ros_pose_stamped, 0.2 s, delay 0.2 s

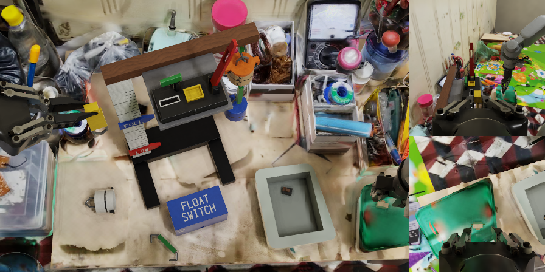R 369 -388 109, 4 -1 -100, 29 96 0, 36. L 422 111 476, 25 -87 -42, -96 -28 0, 12. Camera 121 -30 1148, 36 -2 -93, -4 -100 0
right_pose: {position: {x: 0.3691, y: -0.3883, z: 0.1089}, orientation: {x: 0.146, y: 0.989, z: -0.003, w: 0.020}}
right_gripper: {position: 0.0361}
left_pose: {position: {x: 0.4225, y: 0.1106, z: 0.4758}, orientation: {x: 0.674, y: -0.504, z: 0.431, w: 0.324}}
left_gripper: {position: 0.0118}

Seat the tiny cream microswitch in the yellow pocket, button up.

right_pose: {position: {x: 0.3690, y: -0.3945, z: 0.1106}, orientation: {x: 0.146, y: 0.989, z: -0.003, w: 0.021}}
right_gripper: {position: 0.0364}
left_pose: {position: {x: 0.4227, y: 0.1107, z: 0.4760}, orientation: {x: 0.674, y: -0.504, z: 0.431, w: 0.324}}
left_gripper: {position: 0.0000}
